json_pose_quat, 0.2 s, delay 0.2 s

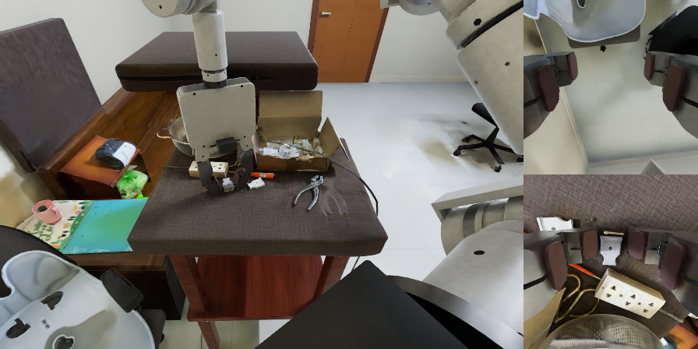R 510 -244 9, 0 0 -100, 22 97 0, 36. L 443 441 -27, -6 -1 -100, -65 -76 5, 102. Base. Head -35 40. Camera 48 -35 475, 63 -43 -64, -57 -82 0
{"right": {"position": [0.510, -0.244, 0.009], "rotation": [0.001, 0.112, 0.994, -0.002], "gripper": 0.036}, "left": {"position": [0.443, 0.441, -0.027], "rotation": [0.015, 0.938, -0.347, -0.025], "gripper": 0.102}, "base": [0.000, 0.000, 0.000], "head": [-0.610, 0.696]}

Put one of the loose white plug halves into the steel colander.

{"right": {"position": [0.509, -0.242, 0.008], "rotation": [-0.002, 0.114, 0.993, 0.002], "gripper": 0.027}, "left": {"rotation": [0.015, 0.938, -0.346, -0.025]}, "head": [-0.607, 0.696]}
